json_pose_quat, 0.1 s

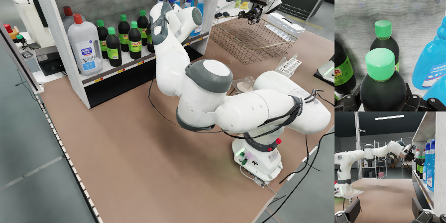R 566 -99 283, -18 98 0, 98 18 -1, 88. L 741 538 282, 85 0 -53, 0 -100 1, 65. Camera -58 1145 768, 47 -47 -75, -63 -77 9
{"right": {"position": [0.566, -0.099, 0.283], "rotation": [0.546, -0.454, -0.540, -0.452], "gripper": 0.088}, "left": {"position": [0.741, 0.538, 0.282], "rotation": [0.003, 0.874, 0.002, 0.485], "gripper": 0.065}}

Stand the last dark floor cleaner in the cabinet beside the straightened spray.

{"left": {"position": [0.741, 0.538, 0.276], "rotation": [0.001, 0.873, 0.003, 0.487], "gripper": 0.030}}
